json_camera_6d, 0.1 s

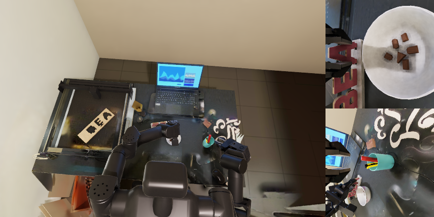R 358 209 1182, -39 -18 90, -83 50 -26, 26. L 68 116 1386, -5 -8 100, -100 8 -5, 39. Camera 1363, 2 -41 -91
{"right": {"position": [0.358, 0.209, 1.182], "rotation": [0.398, 0.849, 0.346, -0.829, 0.495, -0.261], "gripper": 0.026}, "left": {"position": [0.068, 0.116, 1.386], "rotation": [0.074, 0.994, 0.086, -0.996, 0.078, -0.046], "gripper": 0.039}}

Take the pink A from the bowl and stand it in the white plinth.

{"right": {"position": [0.358, 0.209, 1.182], "rotation": [0.398, 0.850, 0.346, -0.829, 0.495, -0.261], "gripper": 0.026}, "left": {"position": [0.064, 0.115, 1.386], "rotation": [0.085, 0.993, 0.079, -0.994, 0.090, -0.061], "gripper": 0.000}}
